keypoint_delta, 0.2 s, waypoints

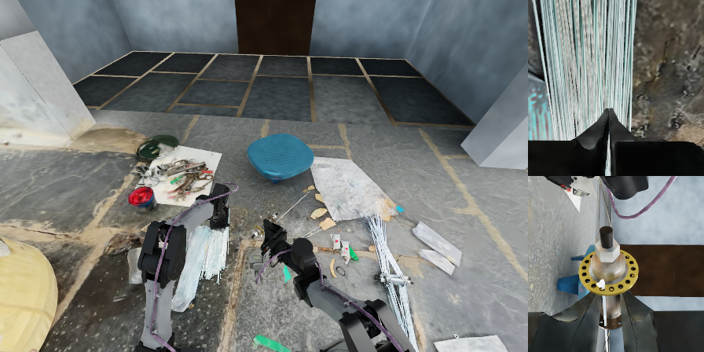R 2 656 406, -74 5 67, -2 -100 5, 17. L -189 844 500, 0 95 32, 100 -2 6, 0. Camera 876, 0 71 70, 100 0 0

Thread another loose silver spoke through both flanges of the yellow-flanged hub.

R500500500500483501501518499 L501501499509501501485500499
